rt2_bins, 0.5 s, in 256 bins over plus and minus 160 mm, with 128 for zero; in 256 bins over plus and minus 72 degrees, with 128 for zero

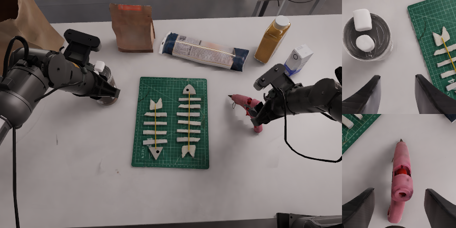R 324 -244 101, 38 26 -89, 56 -83 -1, 53. L 361 179 190, 37 -16 -91, -41 -91 -1, 34. Camera 16 23 744, 42 -3 -91, -7 -100 0

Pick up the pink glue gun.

0 139 135 104 128 128 127 143 128 128 128 128 128 128 166
